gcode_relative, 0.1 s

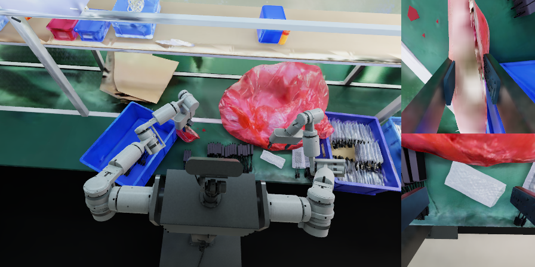R 424 -414 154, 5 2 -100, 1 -100 -2, 94. L 536 143 125, -1 -1 -100, -85 52 0, 26. Camera -175 39 1275, 51 1 -86, 5 -100 2

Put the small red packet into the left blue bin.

T2 G91 G1 X0.0 Y0.0 Z0.0 A0.0 B0.0 C0.0 S8.1
